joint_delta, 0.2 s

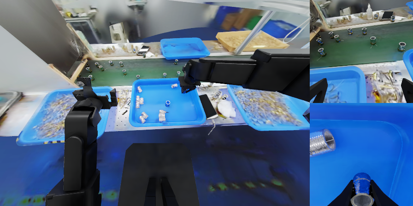R joints -71 33 94 -100 -95 -64 65, 541 -151 26, 0 1 -100, 7 -100 -1, 22. L joints -12 -10 5 134 3 2 -51, 467 262 129, 94 9 -32, 5 -99 -13, 99. Torso joints 120. Base. Camera 219 23 442, 50 0 -87, 0 -100 0

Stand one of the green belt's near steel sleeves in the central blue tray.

R503499500502500501499488
